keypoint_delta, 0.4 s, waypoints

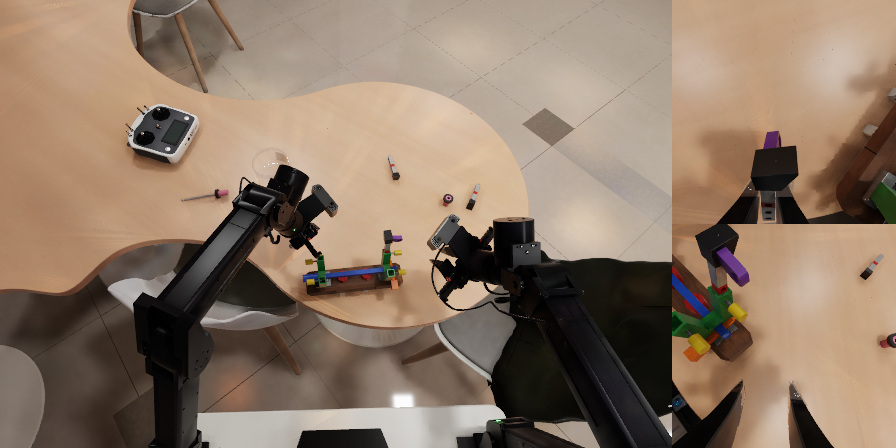R 210 718 310, -47 74 48, 67 -5 74, 30. L -77 775 394, 23 94 24, 58 7 -81, 10. Camera 877, -1 88 48, 100 1 0

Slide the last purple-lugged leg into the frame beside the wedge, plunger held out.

R507542504460470478421435501 L548446459583442534600443522
